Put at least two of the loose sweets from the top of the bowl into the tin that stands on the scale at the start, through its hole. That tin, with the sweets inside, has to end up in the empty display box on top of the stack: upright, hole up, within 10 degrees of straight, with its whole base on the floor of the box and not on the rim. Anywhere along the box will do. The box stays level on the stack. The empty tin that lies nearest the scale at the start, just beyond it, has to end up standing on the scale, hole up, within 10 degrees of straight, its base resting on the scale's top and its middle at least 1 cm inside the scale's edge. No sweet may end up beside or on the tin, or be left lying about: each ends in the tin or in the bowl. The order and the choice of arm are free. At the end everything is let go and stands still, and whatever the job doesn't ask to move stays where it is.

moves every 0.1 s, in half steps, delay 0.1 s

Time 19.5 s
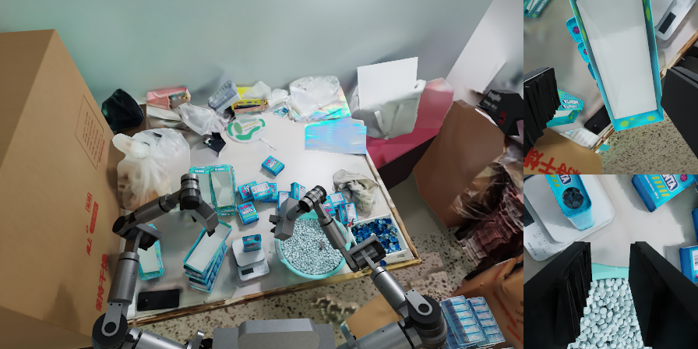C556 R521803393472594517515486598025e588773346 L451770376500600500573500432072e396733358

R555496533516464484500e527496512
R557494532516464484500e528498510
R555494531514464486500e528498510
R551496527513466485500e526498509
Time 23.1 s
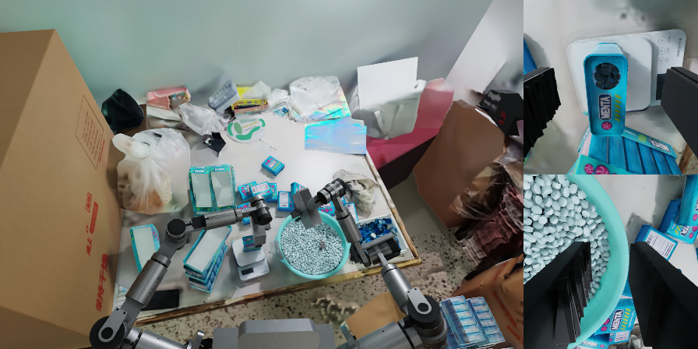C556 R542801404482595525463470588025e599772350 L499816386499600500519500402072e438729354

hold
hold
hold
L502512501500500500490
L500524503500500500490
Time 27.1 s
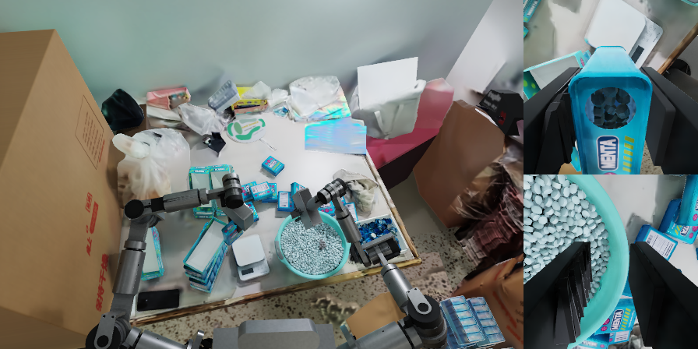C556 R542801404482595525463470588025e599772350 L476773377500600499574499433033e409706357

L403502457500480500500e392504488
L404502456500482500500e395504482
L413504458502484501500e409504478
L431504463502486501500e429502479
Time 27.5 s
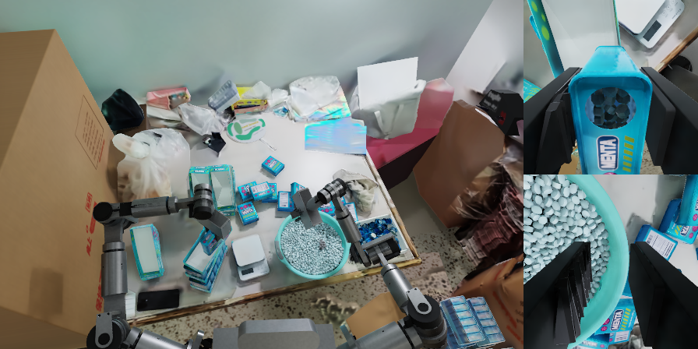C556 R542801404482595525463470588025e599772350 L457774368500600500582500443033e390706355

L457502477500492500500e455502486
L484500491e481502495
hold
hold
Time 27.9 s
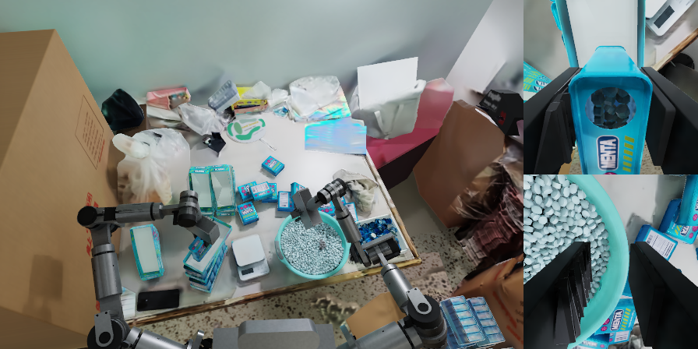C556 R542801404482595525463470588025e599772350 L451775365500600499584500446033e383707353

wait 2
L499512502
L499524502
L497528500
L498528499
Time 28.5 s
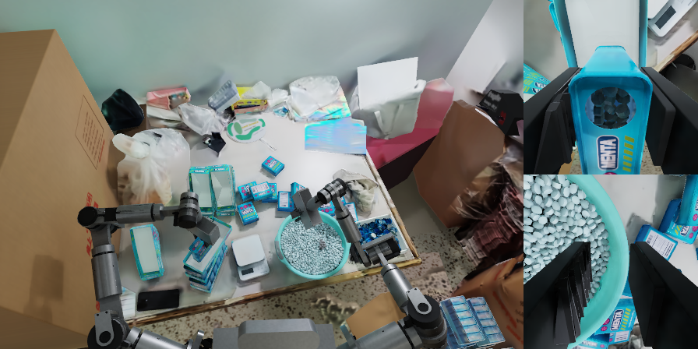C556 R542801404482595525463470588025e599772350 L451777365500600500584500446033e382708353

L498520499
L500520500
L500526500
L498522499
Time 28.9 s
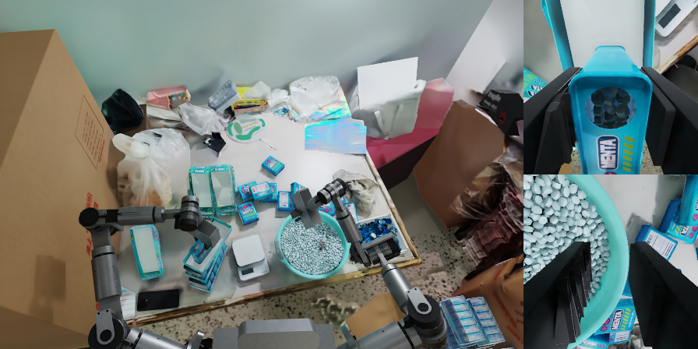C556 R542801404482595525463470588025e599772350 L451782365500600500584500446033e382710353

L500510500500500500521
L500502500500500500521e499512502
L500500500500500500506e499510502
hold
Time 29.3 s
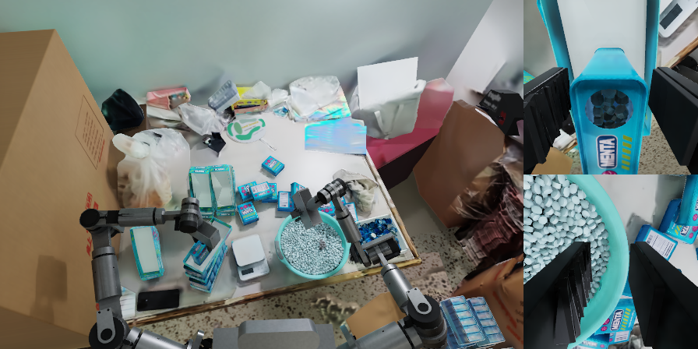C556 R542801404482595525463470588025e599772350 L451784365500600500584500446054e382712353

hold
hold
L500458500
L500416500
L514396517508486494460
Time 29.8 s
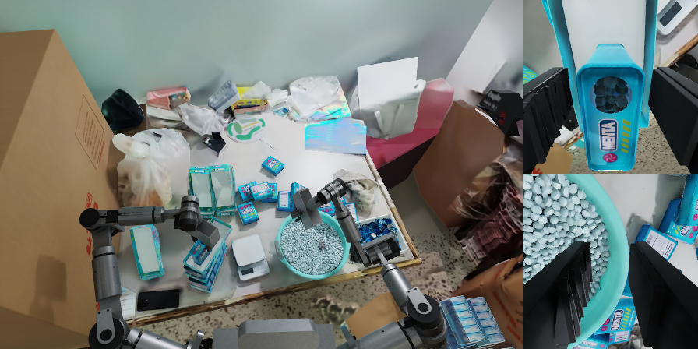C556 R542801404482595525463470588025e599772350 L450779365499600499585500447054e382710353

L524394533514472486460
L536406554516470484471
L547420568514470486482
L552426572514470486500
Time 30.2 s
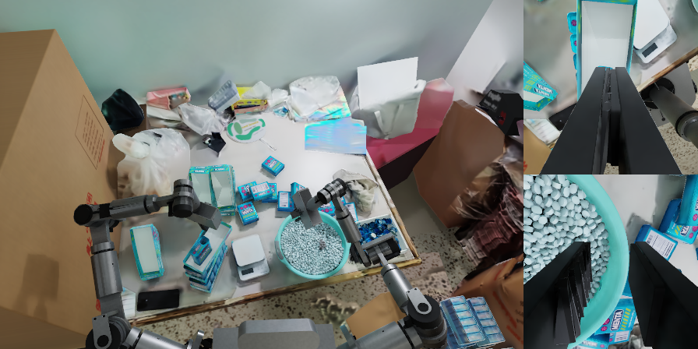C556 R542801404482595525463470588025e599772350 L456758373508599509593496464000e384701352

L550426571514470486500
L529458540506484492500
L508488509
hold
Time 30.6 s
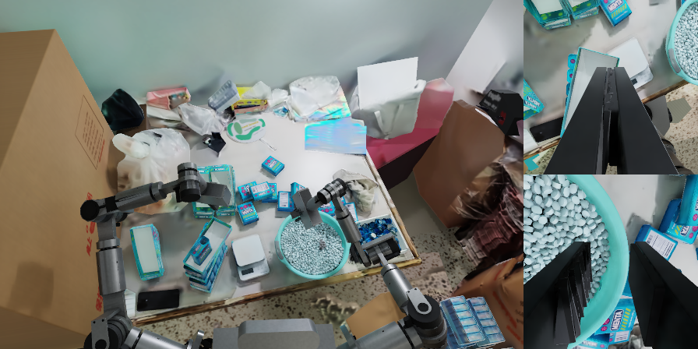C556 R542801404482595525463470588025e599772350 L464746385513598518597491479000e391695352

hold
hold
L506508502500498500500e502502501
L518528510497494497500e512506505
L534554521493490496500e525514511
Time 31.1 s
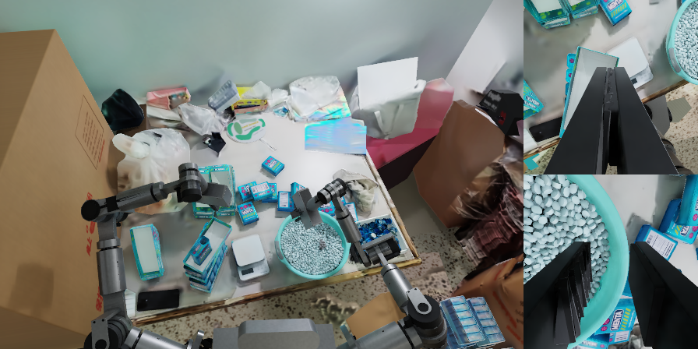C556 R542801404482595525463470588025e599772350 L465748385513598517597490480000e392696353

L548584530488486495500e540522515
L557608538488482495500e551528517
L557630548490478497500e560536519
L553648555493474496500e567544517
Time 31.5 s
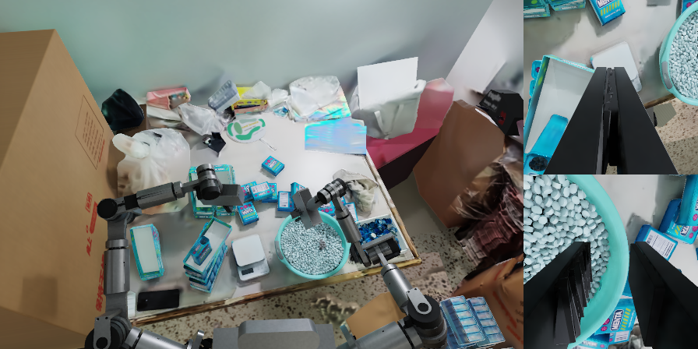C556 R542801404482595525463470588025e599772350 L478770394516598512599484494000e402702356

L546660560497474497500e569552514
L535664564503476500500e572558511
L527664564508478499500e573562506
L517652564513482500500e568564500
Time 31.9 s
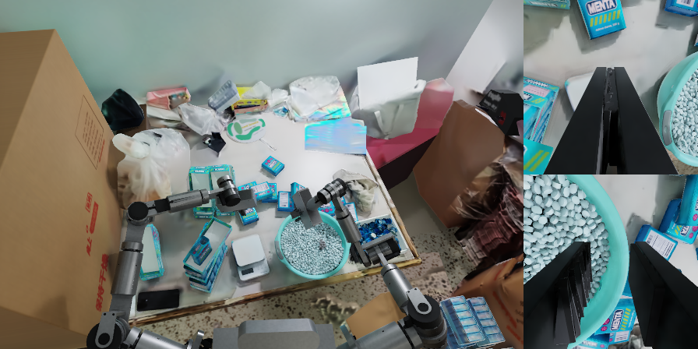C556 R542801404482595525463470588025e599772350 L487800407517597516598481511000e415712358

L511640561516486500500e568566494
L511622556518490500500e561562489
L510600550520494498500e554558485
L513578540518498497500e544552485
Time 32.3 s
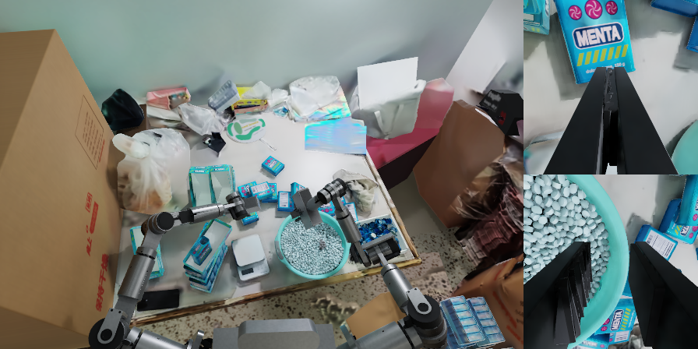C556 R542801404482595525463470588025e599772350 L491830422517593532596477518000e430726357

L513558532515502497500e536544486
L510540519511502499500e526532488
L505522512507502501500e516518493
L502508504e508508496
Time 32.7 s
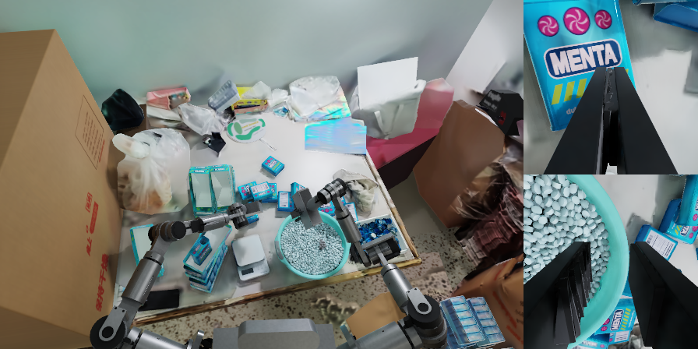C556 R542801404482595525463470588025e599772350 L493839426518590539595474515000e435733355

hold
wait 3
L501502498
L501504498
L501504498
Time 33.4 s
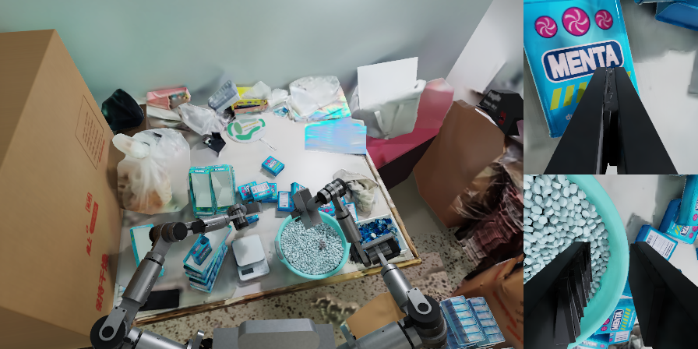C556 R542801404482595525463470588025e599772350 L493840426518590540596475514000e436734354

L501504498
L501504496
L501506496
L501506498
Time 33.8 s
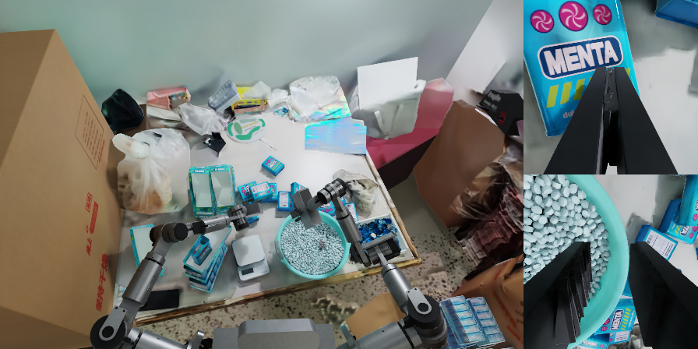C556 R542801404482595525463470588025e599772350 L493840426518590540596474515000e437734354

L501504498
hold
L500502500
L500504500
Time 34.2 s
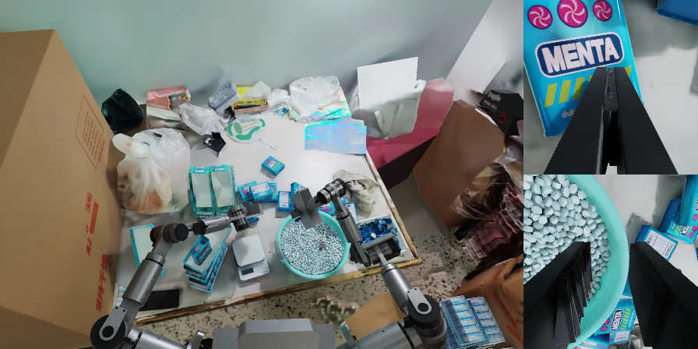C556 R542801404482595525463470588025e599772350 L493841426518590540596474514000e437735354

L500506500
L500504500
L501504498
L500506500
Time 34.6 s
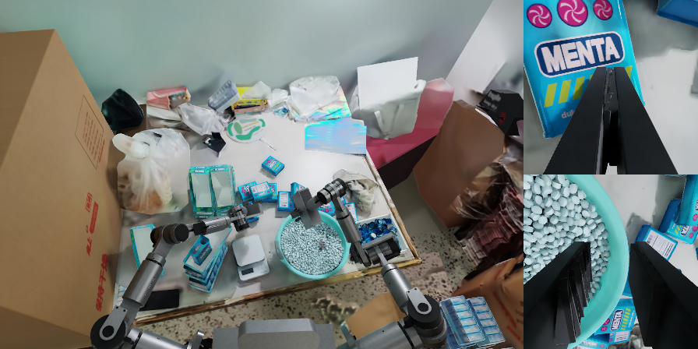C556 R542801404482595525463470588025e599772350 L493841427518590540596474515000e437735354

L500500500
L500500500
hold
hold
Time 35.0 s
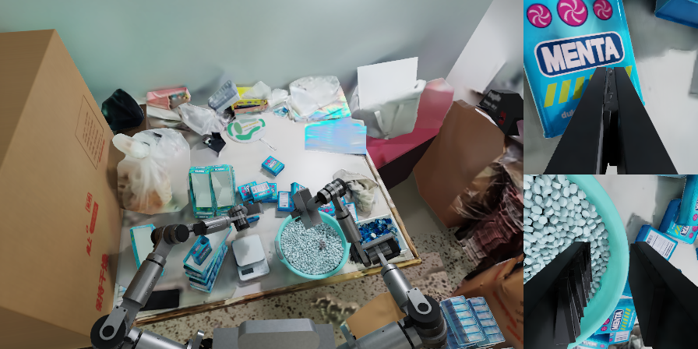C556 R542801404482595525463470588025e599772350 L494841427519590540595474514000e437736354

L501504490496500502500
L504506480495498503500
L506506484
L503504484495500503500
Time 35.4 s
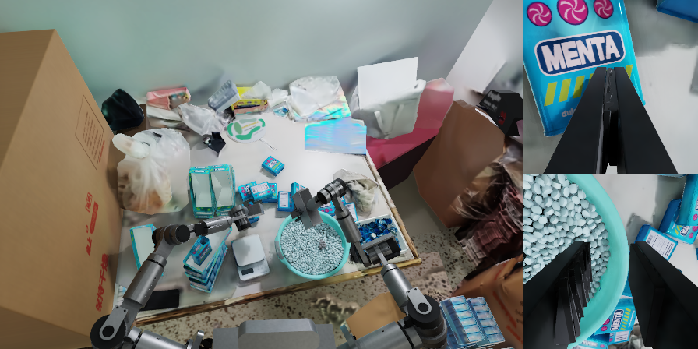C556 R542801404482595525463470588025e599772350 L494841425517590539596475515000e438736353

L501504483493498502500
L504504483493498502500
L502502488
L505502488497498500500
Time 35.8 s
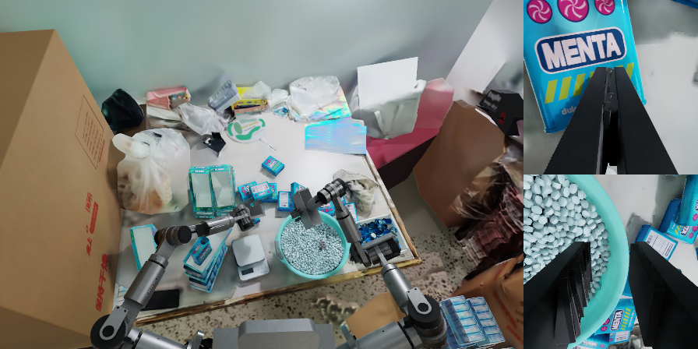C556 R542801404482595525463470588025e599772350 L495842423515592536596478517000e440736353

L502504486496498502500
L502504486
L503502487494498500500
L502502491
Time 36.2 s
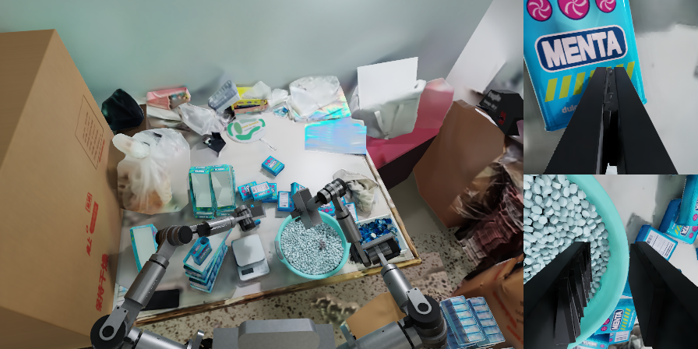C556 R542801404482595525463470588025e599772350 L495842421514593534596479518000e440735353

L502486494
L500468497
L500478500
L502492501
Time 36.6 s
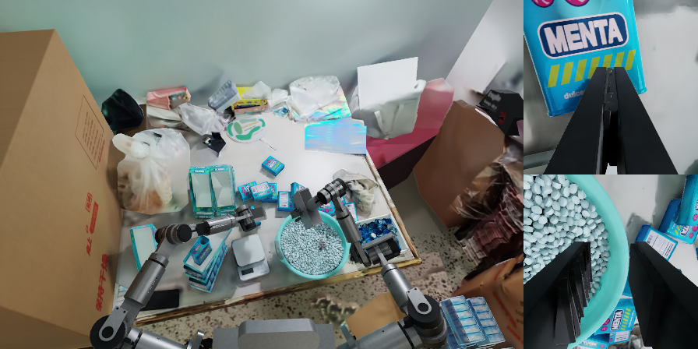C556 R542801404482595525463470588025e599772350 L496839418514594531596479519000e440733353

hold
hold
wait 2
L499502502e503498500
L497508503502500501500e511496496
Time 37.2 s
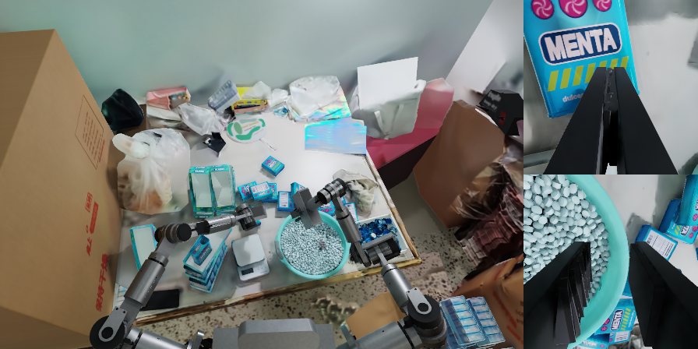C556 R542801404482595525463470588025e599772350 L495839418513594531596480520000e441732353

L495512506505498504500e522494492
L490514512507496504500e532490490
L482510524512496505500e537486487
L474500541515494504500e540486484
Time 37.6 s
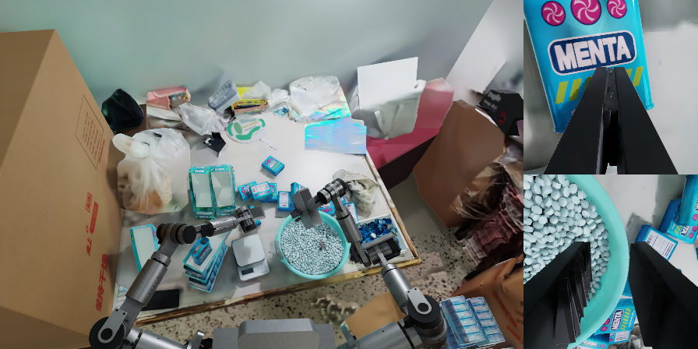C556 R542801404482595525463470588025e599772350 L493842420511593535596481521000e445731351

L468490554519492503500e541488482
L464476564522492502500e538488482
L463466569522492502500e534492484
L470458566523492501500e527494486
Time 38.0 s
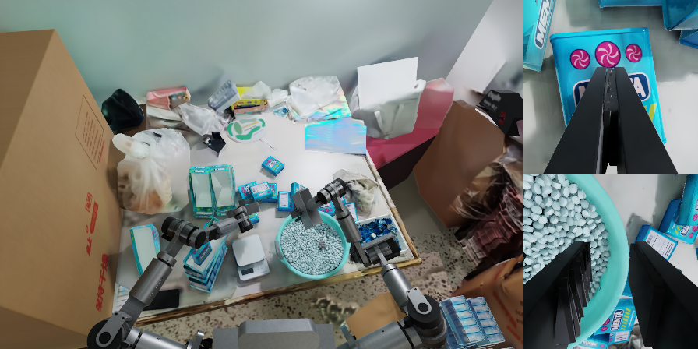C556 R542801404482595525463470588025e599772350 L486839433506587550595479525000e453729348

L478462554518494500500e520494488
L486476532510498501500e514498493
L494488513e505500497
L499496504
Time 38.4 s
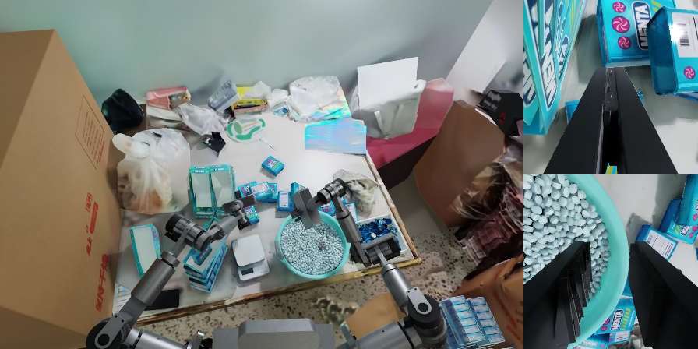C556 R542801404482595525463470588025e599772350 L482833441505582557594477525000e457728346

hold
hold
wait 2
R497502500501498498500e497498500
R487510503503490497500e493500499
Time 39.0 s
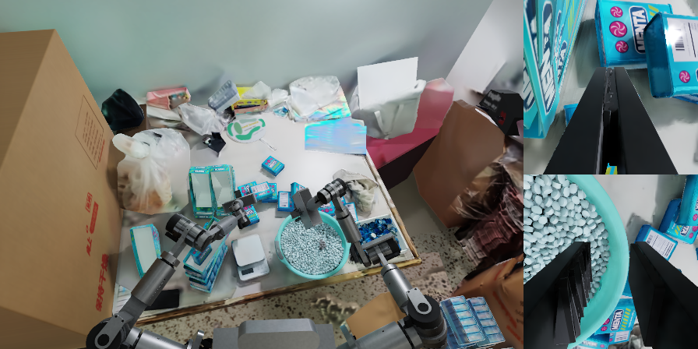C556 R542801404482595525462470588025e598772350 L483833441505582557594477525000e457728346

R472520505505480494500e487500497
R461530506506470492500e481502495
R451536506511462491500e477504494
R444544505513458487500e474504491
